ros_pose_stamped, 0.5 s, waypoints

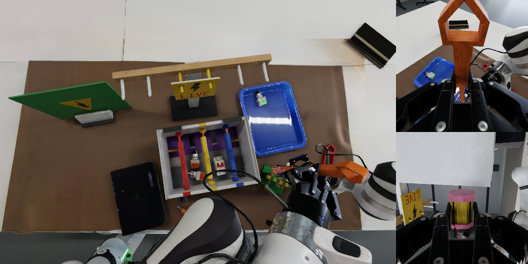R 411 -289 221, 11 99 -8, -99 11 0, 30. L 423 -272 442, 55 -63 -55, -75 -66 1, 20. Camera 454 18 866, 15 -2 -99, 0 -100 2
right_pose: {position: {x: 0.4107, y: -0.2887, z: 0.2210}, orientation: {x: -0.489, y: 0.547, z: 0.455, w: 0.505}}
right_gripper: {position: 0.0300}
left_pose: {position: {x: 0.4233, y: -0.2723, z: 0.4421}, orientation: {x: 0.805, y: -0.359, z: 0.429, w: 0.200}}
left_gripper: {position: 0.0202}

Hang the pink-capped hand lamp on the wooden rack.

right_pose: {position: {x: 0.4044, y: -0.2911, z: 0.2266}, orientation: {x: -0.488, y: 0.591, z: 0.454, w: 0.454}}
right_gripper: {position: 0.0000}
left_pose: {position: {x: 0.4232, y: -0.2727, z: 0.4437}, orientation: {x: 0.804, y: -0.359, z: 0.430, w: 0.201}}
left_gripper: {position: 0.0003}
